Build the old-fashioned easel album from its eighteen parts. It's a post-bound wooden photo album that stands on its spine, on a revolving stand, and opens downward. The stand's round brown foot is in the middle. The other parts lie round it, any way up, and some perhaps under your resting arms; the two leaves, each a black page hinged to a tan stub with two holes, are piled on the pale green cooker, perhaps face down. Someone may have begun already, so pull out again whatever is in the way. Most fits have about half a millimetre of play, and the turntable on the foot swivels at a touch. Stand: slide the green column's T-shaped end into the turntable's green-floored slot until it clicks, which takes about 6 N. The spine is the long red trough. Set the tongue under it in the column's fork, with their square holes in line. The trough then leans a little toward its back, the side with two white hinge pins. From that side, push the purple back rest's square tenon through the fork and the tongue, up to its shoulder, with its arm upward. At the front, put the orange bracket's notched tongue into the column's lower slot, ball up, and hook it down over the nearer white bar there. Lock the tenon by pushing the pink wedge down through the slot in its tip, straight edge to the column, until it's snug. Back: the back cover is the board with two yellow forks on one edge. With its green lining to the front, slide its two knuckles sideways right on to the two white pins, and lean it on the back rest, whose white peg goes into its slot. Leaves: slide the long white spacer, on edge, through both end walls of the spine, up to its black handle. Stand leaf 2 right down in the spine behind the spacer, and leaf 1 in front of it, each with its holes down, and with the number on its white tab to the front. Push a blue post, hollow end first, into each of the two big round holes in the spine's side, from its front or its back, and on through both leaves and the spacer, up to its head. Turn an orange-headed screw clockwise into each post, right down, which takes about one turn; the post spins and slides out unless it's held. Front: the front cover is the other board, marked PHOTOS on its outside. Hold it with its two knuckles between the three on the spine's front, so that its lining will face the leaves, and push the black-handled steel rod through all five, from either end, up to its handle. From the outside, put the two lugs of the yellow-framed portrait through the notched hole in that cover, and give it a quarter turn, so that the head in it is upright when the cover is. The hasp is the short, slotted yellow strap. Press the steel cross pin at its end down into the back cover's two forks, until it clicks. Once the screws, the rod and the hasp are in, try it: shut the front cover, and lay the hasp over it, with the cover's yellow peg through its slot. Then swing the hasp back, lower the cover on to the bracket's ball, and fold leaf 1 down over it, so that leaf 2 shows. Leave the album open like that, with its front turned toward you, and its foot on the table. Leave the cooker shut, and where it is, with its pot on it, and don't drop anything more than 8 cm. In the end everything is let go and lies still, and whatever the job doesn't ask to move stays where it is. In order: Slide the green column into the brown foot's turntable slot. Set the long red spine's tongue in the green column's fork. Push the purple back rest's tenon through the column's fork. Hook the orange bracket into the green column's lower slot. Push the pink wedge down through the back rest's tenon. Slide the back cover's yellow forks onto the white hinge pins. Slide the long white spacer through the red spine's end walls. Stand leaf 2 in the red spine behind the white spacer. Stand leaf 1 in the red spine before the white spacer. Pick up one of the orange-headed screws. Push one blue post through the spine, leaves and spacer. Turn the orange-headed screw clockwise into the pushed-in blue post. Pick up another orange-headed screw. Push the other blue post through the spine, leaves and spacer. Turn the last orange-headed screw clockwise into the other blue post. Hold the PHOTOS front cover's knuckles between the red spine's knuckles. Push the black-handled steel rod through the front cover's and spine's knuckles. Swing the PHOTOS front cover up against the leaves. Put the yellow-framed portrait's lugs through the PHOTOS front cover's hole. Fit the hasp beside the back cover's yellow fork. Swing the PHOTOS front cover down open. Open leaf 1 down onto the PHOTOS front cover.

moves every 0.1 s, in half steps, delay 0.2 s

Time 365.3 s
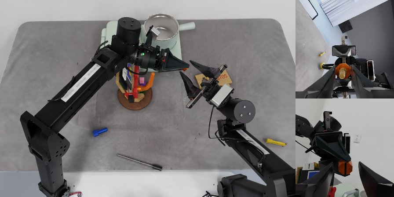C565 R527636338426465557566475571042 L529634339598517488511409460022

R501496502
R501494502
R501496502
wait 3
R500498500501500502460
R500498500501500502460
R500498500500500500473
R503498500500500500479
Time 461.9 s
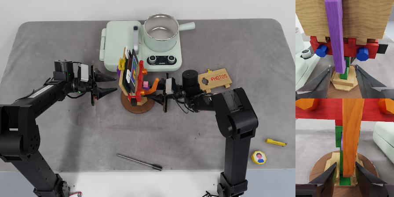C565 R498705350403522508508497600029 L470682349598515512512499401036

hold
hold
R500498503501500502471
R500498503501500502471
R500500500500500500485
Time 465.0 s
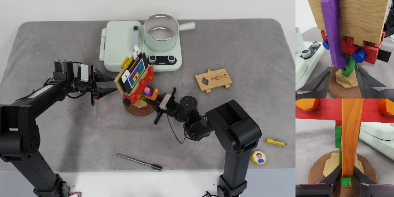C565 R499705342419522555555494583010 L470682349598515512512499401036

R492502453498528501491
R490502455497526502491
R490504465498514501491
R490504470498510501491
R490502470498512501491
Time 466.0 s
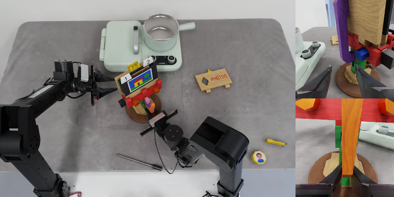C565 R499705333449520584585495553010 L470682349598515512512499401036

R490502480
R490502487
R490502490
R490502490498494501491
R490502490500494500491
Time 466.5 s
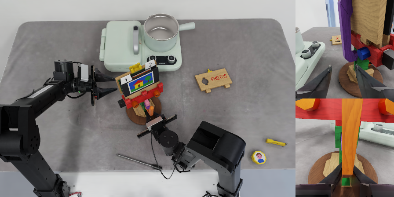C565 R499705331455520587588495547010 L470682349598515512512499401036

R490502490500494500491
R490502490500494500491
R491502492499494498491
R491502492499494498491
R491504492499492498491
R490504490499492498491
R490502490497492500491
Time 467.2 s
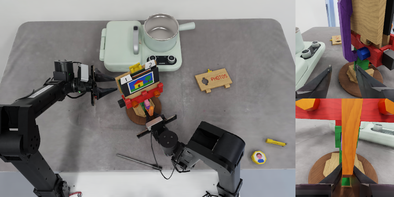C565 R499705331455520587588495547010 L470682349598515512512499401036

R491502492497494500491
R490504490500492500491
R490504490500492500491
R490502490500492500491
R491502492499494498491
R491502492499494498491
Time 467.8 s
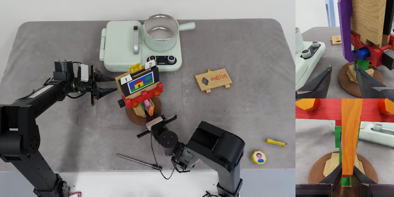C565 R499705331455520587588495547010 L470682349598515512512499401036

R495502496499496498521
R498502501502500499521
R501502504502502499515
R506500508502506499500
R508498507
R508500504
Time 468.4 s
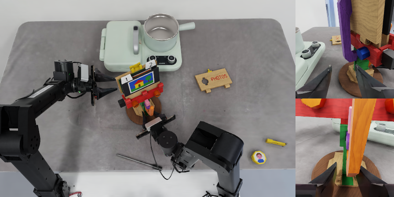C565 R497705331454520586588495548029 L470682349598515512512499401036

R508500504
R508500504
R508500504
R508500504
R508500504
R505500504
R505500504
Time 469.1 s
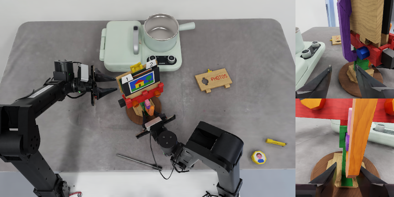C565 R498705331455520587588495547029 L470682349598515512512499401036

R504500502
R504500502
R504498502
R504498502
R504500502
R504500502
R504500502
R502500503
R502498503
R515492481500500500514
R527484456500500500514
R526482442496500495507
R523486442493500488500
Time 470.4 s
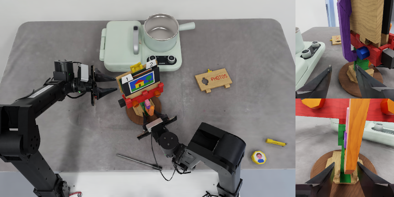C565 R500704327454521586588494548042 L470682349598515512512499401036

R513508465485500474500
R502524486479500463500
R505526494476500458500
R514520492474500457500
R528510494470498458500
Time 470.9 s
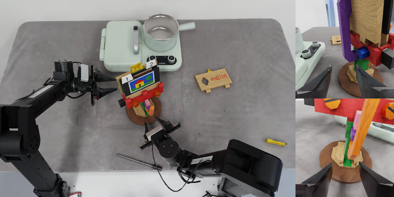C565 R502703319458538583584483551042 L470682349598515512512499401036

R535504493468498459500
R549496498462500464500
R560488502457502467500
R572478528447508477500
R578474549439512486500
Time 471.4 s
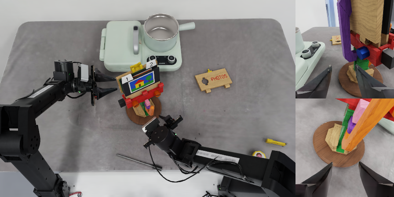C565 R510701319474568568577473557042 L470682349598515512512499401036

R577482574442516497500
R573494588450518503500
R576506596459520506500
R579512596466520506500
R591520586467520500500
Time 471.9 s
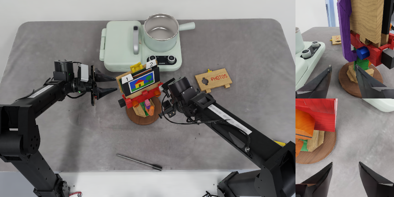C565 R528696340484591539587495550042 L470682349598515512512499401036

R599526576468520497500
R606530552467518493500
R609532537464516490500
R598526516466512488500
R586524500467510487500
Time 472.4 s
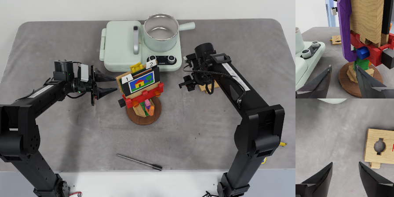C565 R553702359492598517594502533042 L470682349598515512512499401036

R564516488471506489500
R549510485475502491500
R527506486486500495500
R511504491493500498500
R502502496
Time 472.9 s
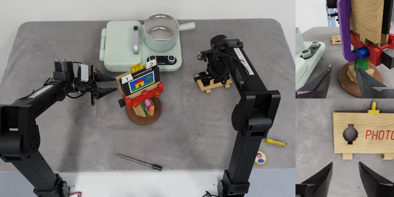C565 R567705359500600499596501527042 L470682349598515512512499401036

R502502496
R502502496
hold
hold
hold
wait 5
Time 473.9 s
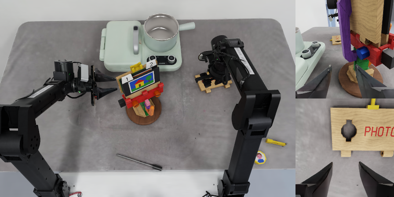C565 R567705358500600497596501528042 L470682349598515512512499401036

R501518502
R501534502
R501530502
R501526502
R502524503
R501526502
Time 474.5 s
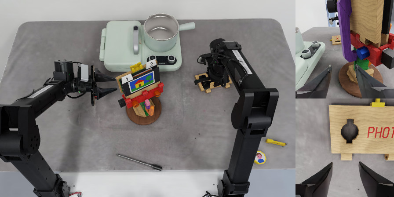C565 R567710358500600497596501528042 L470682349598515512512499401036

R500522503
R500516503
R500514503
R501516502
R500518500
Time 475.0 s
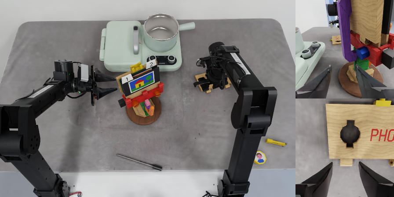C565 R568714358500600497596501528042 L470682349598515512512499401036

R500518500
R501512502
R501506502
hold
hold
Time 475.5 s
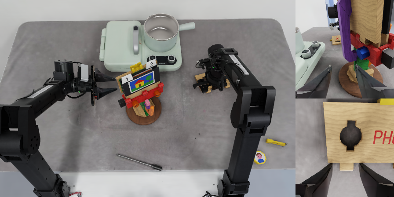C565 R568717358500600497596501528042 L470682349598515512512499401036

hold
hold
R500500500500500500460
R500500500500500500460
R500500500500500500472
R498500501500500500479
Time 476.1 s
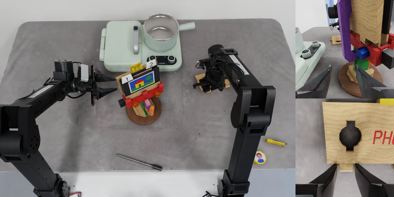C565 R568718358500600497596501528022 L470682349598515512512499401036

R500500500500500500479
R500500500500500500479
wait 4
R499474498 L504472505504500499496
R499448498 L509442511510498500500
R467422510519492495490 L517402512514496499500
R436408519537484492490 L524380512517496499500
R407398524551480491490 L528368506512494496500
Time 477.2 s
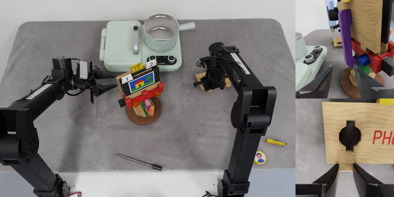C565 R567711358501600499596499529022 L471673350598514514513505401033

R404400523555482493490 L531368501505492496500
R411396515558486496490 L542370493487488490500
R413392509558488501490 L551374488472486486500
R414388496556490505490 L561410491450484481500
R416386489557492509490 L566444494435484477500
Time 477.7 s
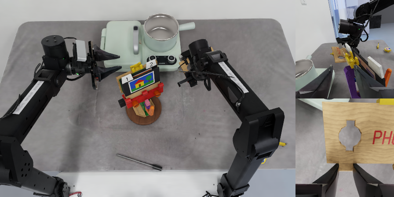C565 R544689359503592539589480542022 L481640349598508519519505402033

R420384478557492515490 L558470493436486476500
R425380472556494520490 L547474492446488476500
R436384463551496524490 L531472488463492478500
R446388459548496526490 L523470487475494481500
R461404462540498525490 L510478493489496489500
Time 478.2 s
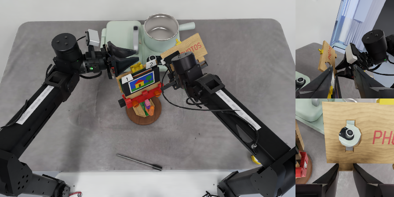C565 R523664350487567574587472541022 L494631346597500525523458412033

R469414466534498524490 L504488499496498495500
R482432473526500520490 L500496503
R486444478522502519490
R495460491515504513490
R499472498509502508490
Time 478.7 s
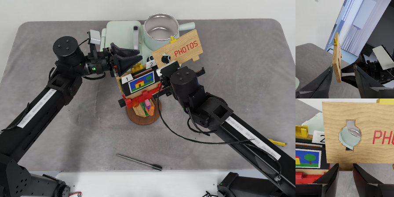C565 R517652343477550584589475539022 L495629345597498526522454414033

R502478503508502507490
R502480503506502505490
R501480502506502505490
R501480502506502505490
R502480503506502505490
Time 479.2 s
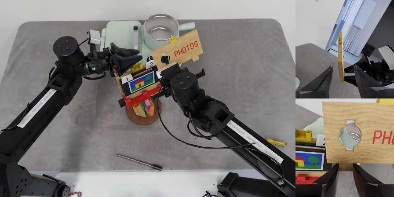C565 R517651343477548584589475539022 L494629346597498526522454414033

R502480503506502505490
R501478502506502505490
R501480502506502505490
R504480502506502505490
R502480503506502505490
R501478502506502505490
R501478502506502505490
R502478503506502505490 L516508505499498498500
R502478503506502505490 L532516508498498497500
R501478502506502505490 L525514506
R501478502506502505490 L519512505498498497500
R502478503506502505490 L520510507
R502478503506502505490 L524512505
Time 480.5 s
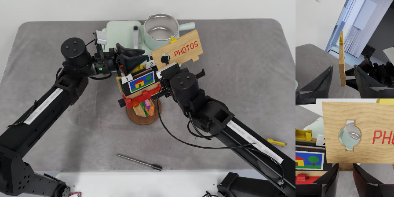C565 R517651343477548584589475539022 L499630347596496528523453415033

R501478502506502505490 L519510505
R501478502506502505490 L512502503499498498500
R502478503506502505490 L511500504
R502478503506502505490 L514500505
R501478502506502505490 L515502503
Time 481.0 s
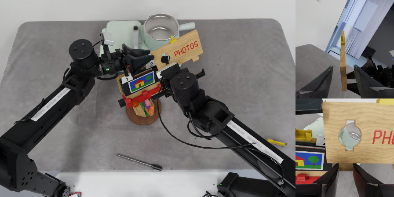C565 R517651343477548584589475539022 L503632348596496529523452415033

R501478502505502506490 L515502503
R502478503506502505490 L510502503
R502480503506502505490 L503502500
R501478502506502505490
R501478502506502505490
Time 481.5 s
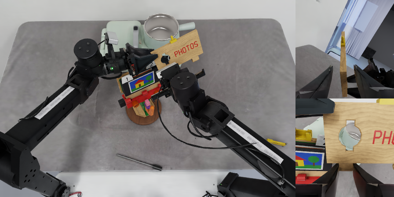C565 R517651343477548584589475539022 L506632349596496529523452415033

R502478503506502505490
R502478503506502505490
R501478502506502505490
R501478502506502505490
R502478503506502505490
R502478503506502505490
R501478502506502505490
R501478502506502505490
R502478503506502505490
R502478503506502505490 L502500499500500500467
R501478502506502505490 L502502499500500500467
R501478502506502505490 L500500500500500500483
R502478503506502505490 L500500500500500500491
R502478503506502505490 L500502500500500500491
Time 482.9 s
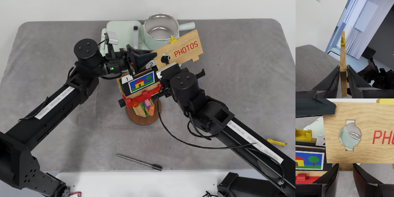C565 R517651343477548584589475539022 L506632349596496529523452415010

R501478502506502505490 L500500500500500500491
R501478502506502505490
R502478503506502505490
R502478503506502505490
R502478503506502505490
R501478502506502505490
R501478502505502506490
R502480503506502505490
R501480502506502505490
R501480502506502505490
R502480503506502505490
R502480503505502506490
R501480502505502506490
R501480502505502506490
R501480502505502506520
R501480502505502506520
R501482502505502506516
R497484500504500505500
R496486501504500505500
R496486501504500505500
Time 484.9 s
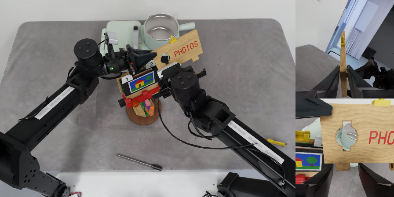C565 R518650343478548585589475537041 L506632349596496529523452416010

R496486501504500505500
R496486501504500505500
R496486501504500505500
R496488501
R496490501
R496490501
R497492500
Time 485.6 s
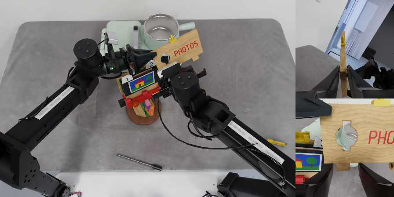C565 R518650343478547585590475537041 L506631349596495529523452415010

R497492500
R497492500
R497492500
R496492501 L502504499
R497492500
R498492501
R498492501
R498492501
R498492501
R505496484502500503496
R513498467
R511496446497496500500
R512506433489496489500 L497492502
R486566433473484475500 L495482504506498498491
R465610441464476467500 L495484504506498498491
R456636436458470462500 L495486504
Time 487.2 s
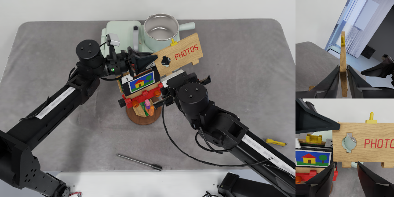C565 R516644331470546584588479543037 L506634349596498528523450416010

R460638428455468461500 L497486502
R472632421457470460500 L497486502
R480630415457470460500 L497486502
R492628405456470459500 L497488502
R502626400454470457500 L497488502
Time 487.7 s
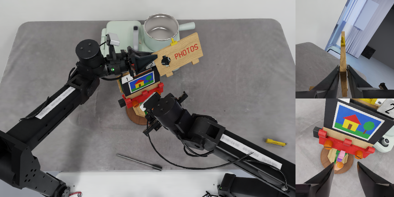C565 R504670315465574557568478570037 L506634349596498528523450416010

R516622392455470454500 L497490502
R527616388456472453500 L497490502
R538602392458474452500 L497490502
R546590399459476453500 L497492502
R551572413466482458500 L498494504
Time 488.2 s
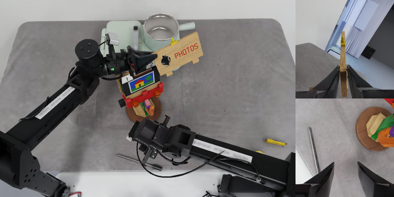C565 R502693291478595523544489589037 L506633349596497528523451416010

R554560423470484460500 L498494504
R552546440476488465500
R551540451481490469500
R542526470489494476500
R538516484493496480500
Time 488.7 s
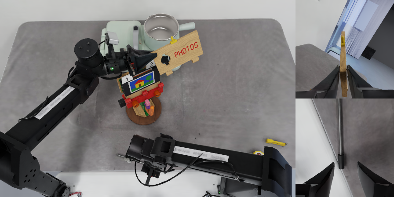C565 R506703276494600502532500595037 L506632349596497528523452416010

R535512490495498484500
R535512493495498484500
R534512494497498482500
R534512492497498482500
R534510494496498485500
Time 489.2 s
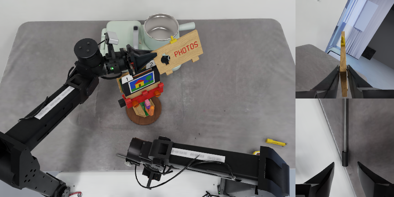C565 R507704275496600500531501595037 L506632349596496528523452416010

R532508493496498485500
R532508493496498485500
R534510494496498485500
R534510494496498485500
R532510493496498485500
R532510493496498485500
R538522491497498482500
R545536490497498480500
R550546489495498476500
R547546489495496476500
R541536491495496481500
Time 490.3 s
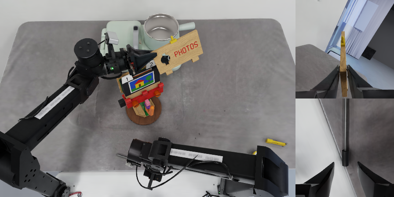C565 R509708274500600499531501595037 L506632349596496528523452416010

R538530494497496482500
R538530494497498482500
R538530494497498482500
R538526494498498484500
R536520495498498484500
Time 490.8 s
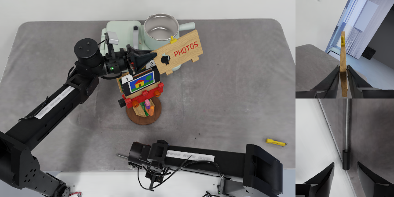C565 R510714274503600498530501595037 L506632349596496528523452416010

R536522495498498484500
R536524495498498484500
R536524495498498484500
R535518496498498484500
R535512496498498484500
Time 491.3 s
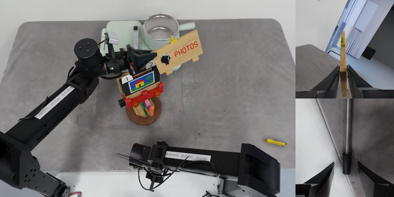C565 R511717273503600498530501595037 L506632349596496528523452416010

R536510495498498484500
R538510496498498484500
R538510496498498484500
R536510495498498484500
R536510495498498484500
R536508495498498484500
R539508495497498482500
R539510495497498482500
R538510494498496484500
R538508494498496484500
R536508495498498484500
R536508495498498484500
R536508495498498484462
R536508495498498484462
R536508495498498484478
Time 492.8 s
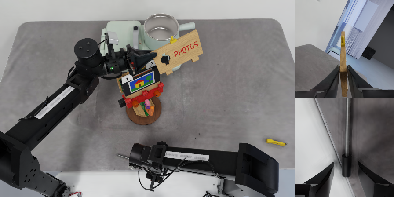C565 R511717274503600498530501595022 L506632349596496528523452416010

R536508495498498484486
R536508495498498484486
R534506494496498485486
R526506495497498487490
R522506496497498490490
